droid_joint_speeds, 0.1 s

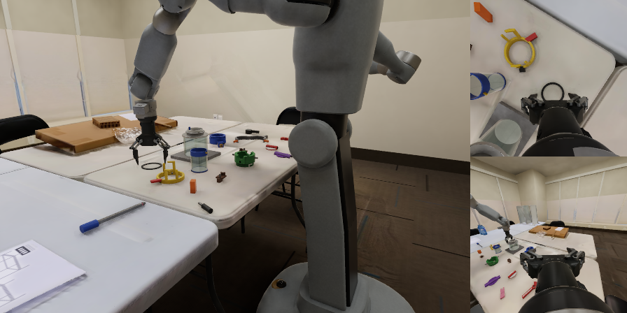R joints -113 44 97 85 43 -12 -79, 300 -585 316, 84 47 -28, 48 -88 -3, 102. L joints 151 78 -50 -58 83 -30 -32, 584 193 6, 0 0 -100, 87 50 0, 102. Camera -246 975 371, 49 -82 -29, -86 -51 0

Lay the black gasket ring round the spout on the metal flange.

[0.00, 0.00, 0.00, 0.00, 0.00, 0.00, 0.00, 0.00, 0.01, 0.01, 0.00, 0.02, 0.00, 0.00, -0.01, 0.40]
